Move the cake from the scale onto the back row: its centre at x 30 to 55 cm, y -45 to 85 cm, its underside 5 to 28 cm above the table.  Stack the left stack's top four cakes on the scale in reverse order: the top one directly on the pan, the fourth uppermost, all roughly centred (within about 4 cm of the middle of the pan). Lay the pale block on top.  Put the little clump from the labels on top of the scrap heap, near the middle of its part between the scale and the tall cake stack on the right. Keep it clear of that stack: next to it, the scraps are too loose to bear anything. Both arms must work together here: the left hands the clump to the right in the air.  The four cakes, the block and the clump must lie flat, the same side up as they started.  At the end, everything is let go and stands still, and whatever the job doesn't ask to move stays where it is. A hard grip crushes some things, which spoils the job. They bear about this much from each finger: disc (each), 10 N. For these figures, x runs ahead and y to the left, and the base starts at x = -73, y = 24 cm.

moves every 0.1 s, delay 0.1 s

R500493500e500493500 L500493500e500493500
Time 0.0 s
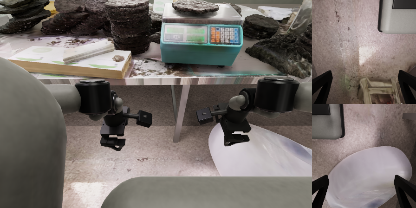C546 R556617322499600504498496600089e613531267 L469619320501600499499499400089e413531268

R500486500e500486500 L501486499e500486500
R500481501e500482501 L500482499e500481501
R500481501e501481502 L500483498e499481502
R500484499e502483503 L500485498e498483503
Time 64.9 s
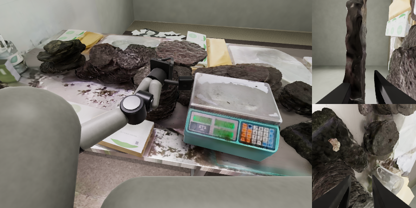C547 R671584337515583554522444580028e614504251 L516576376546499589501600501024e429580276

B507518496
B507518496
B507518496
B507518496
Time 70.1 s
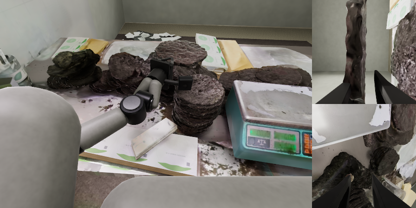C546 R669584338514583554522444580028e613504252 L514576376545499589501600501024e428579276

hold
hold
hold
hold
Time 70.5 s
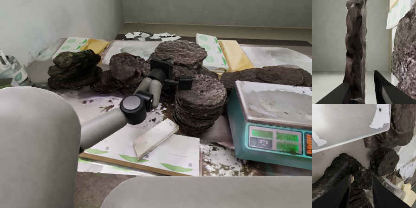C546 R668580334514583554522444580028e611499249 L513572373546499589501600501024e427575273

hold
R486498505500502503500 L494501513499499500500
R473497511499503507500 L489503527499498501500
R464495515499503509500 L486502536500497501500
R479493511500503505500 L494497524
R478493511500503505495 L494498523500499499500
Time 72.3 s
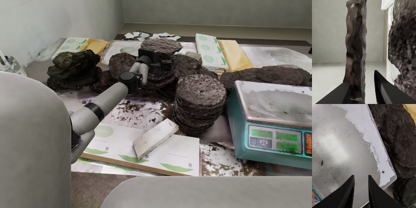C546 R627576352493586551555461574018e613500247 L497585414535506593499600494024e445574291

R471497512499504508495 L512515519
R461495516500503510500 L511526523
R474497511500502507500 L511515514
R475497511500502506500 L511506506499502500500
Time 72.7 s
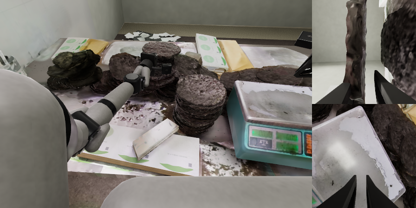C546 R616575357487586550562468571013e615505249 L498594421534506594498600494024e454573296

R471496513500504507500 L508506503498502501500
R461495517500503509500 L503514503496501502500e510502502
R474497512500502506500 L502511501497500501500e507505499
R475497512501503506495 L505507501494500502514
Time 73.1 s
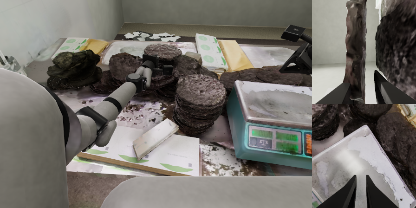C546 R605573362480585550568475569013e618512253 L500596423535508593497600493024e459572299

R471497513500504508495 L506509501490501504506
R461494518501504510500 L505507501488501504500
R473495512501502506500 L503501501493501503500
R474494513501502506500 L502500502493500503512
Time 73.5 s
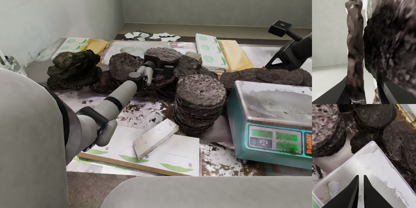C546 R595573366474583549574484566007e619522258 L501600424535521591493598481030e459572299

R472493515501504507500 L502505502489500504512
R464492519502505509500e493523525 L504504502487501505508
R478494513501504505500e494510516 L503498502492501504500
R478494513500503505495 L502500502492500504513
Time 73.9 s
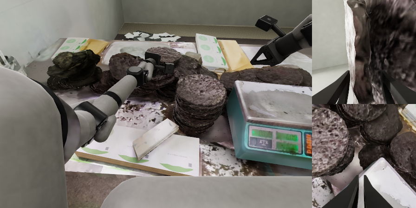C546 R583572371468580550578492562007e618532266 L501601425534534588488594468041e459569300

R474492516501505507495 L502506501489500504513
R465492518501505509500 L503506501487500505508
R475496511500502506500 L505501501492501503500
R492496506 L506501500491501503511
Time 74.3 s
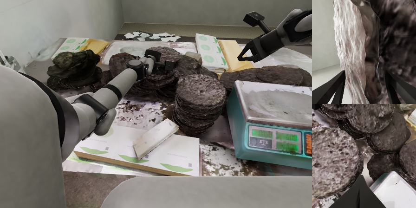C546 R572571376463577552581500559000e615538273 L500603426530547583483588456053e459565302

R502497502 L503507497486501504511
R504499501 L500507488490501503507
R503499501 L499501483497501501500
R503499501 L494506481
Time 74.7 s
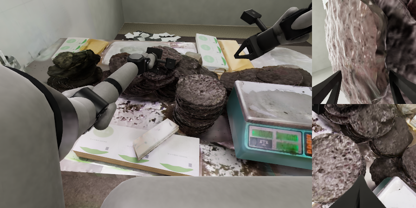C546 R571570376462576552581500559000e614539275 L502603424529557577479582447064e459562303

R503499501 L490514486497499501500
R502499501 L491511489
L499506488
L500505488
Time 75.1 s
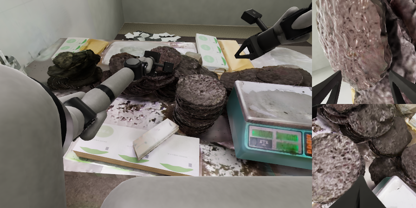C546 R571570377463577552581500558000e614539275 L499605419528557577479582446064e452566299

L497507490
L497508491
L499506492
L500505492
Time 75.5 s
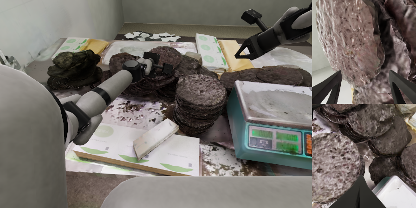C546 R571570377463577552582500558000e614539275 L498606417528557577479582447064e449567297

L499506492
L499506491
L500505493
L501504496
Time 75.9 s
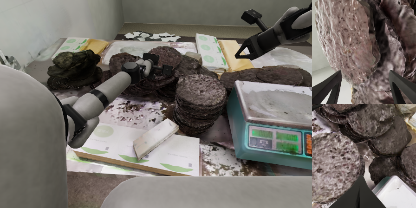C546 R571570377463577552582500558000e614539275 L497606415528557577479582447064e447568296

L502504497
L502504497
L502504497
L502504497
L502503497
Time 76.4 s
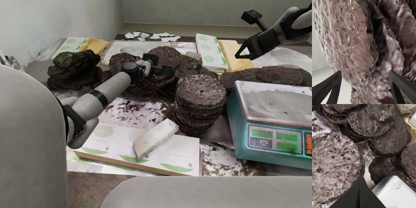C546 R571570377463577552582500558000e614539275 L497606415528558577479582446064e447568296

L502501498
hold
hold
hold
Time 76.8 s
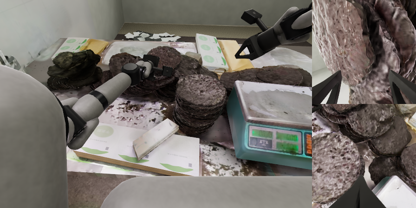C546 R571570377463577552582500558000e614539275 L497607414528558576479581445064e446568295

hold
L494492488
L487485477
L480483471
L479492481
L483493479503501500496
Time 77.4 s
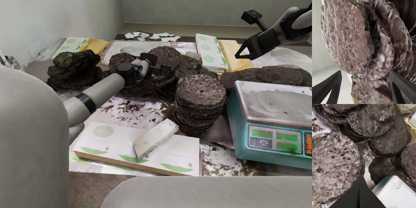C546 R571570377463577552582500558000e614539275 L494601406529558576479582446064e437567290

L484490474506503497500
L483488473507504497500
L480489473509504497495
L481482473513505495495
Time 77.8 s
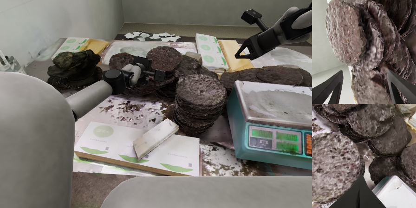C546 R571570377463577552582500558000e614539275 L490598396535552578480586452059e427566281

L484486477511505495495
R499510510 L486492479509504496495
R497521520 L490489478510505495495
R492526525 L492487476511506495495
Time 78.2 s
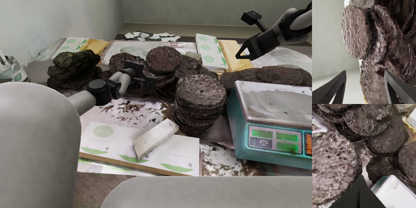C546 R573572379466577553583498556000e613540276 L485593386543537582484593467050e418564272

R489516516 L492493484507503497500
R491513512 L497494479507505497495
R493516513 L502490470510508495495
R494518510 L500493473508507496495
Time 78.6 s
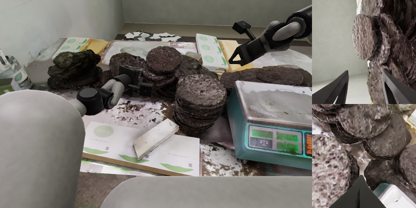C546 R572581386465577553583498556000e609544280 L485590377551525582487597479043e414561266

R493517503 L504500474505506497500
R495514500 L512499471505508498500
R496516500 L517500466504510498500
R497513499 L517504466503510498500
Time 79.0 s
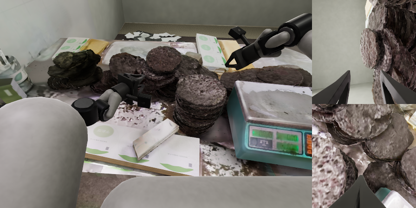C546 R571587388465577553582499557000e608547282 L488590366560516578491599486040e411559261

R497505500 L519506467503509498500
R497499501 L521506467504509497500
R497498501 L515503477503507498500
R497498500 L514504479503507498500
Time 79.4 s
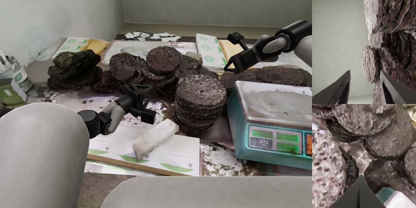C546 R571591387464578552582500557000e608548282 L495593354569512571493599491040e410558258

R498498500 L516503478504507498500
R498498500 L518504477503508497500
R498498500 L515504481502507498500
R499498500 L509499490503504498500e502511493
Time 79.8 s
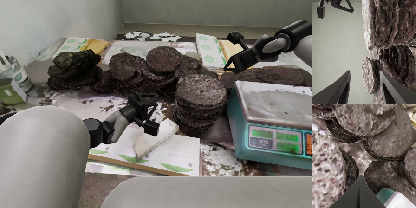C546 R571590388464577552582500557000e608548282 L501595346575509565494600494040e411561256

L509501495503503498500e505518494
L510502498503504497500
L510504499502504498500
L505504502502502499500
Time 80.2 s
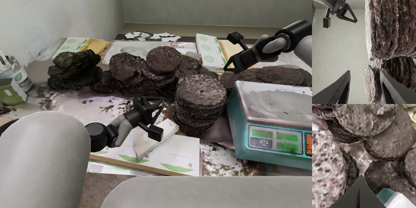C546 R571590387464577552582500557000e608548282 L505596343579504561498600496040e413567255

L505502501503502499500e507517495
L504502500502503499500e508518494
L503504501
L504504500501502499500
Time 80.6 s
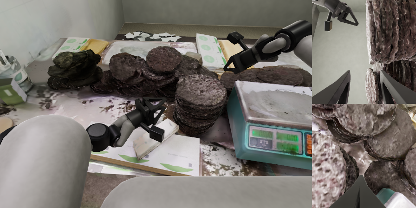C546 R571590387464577552582500557000e608548282 L507597343581501559500600499040e415573254

L503503501
L502502500e507514494
Le506511494
hold
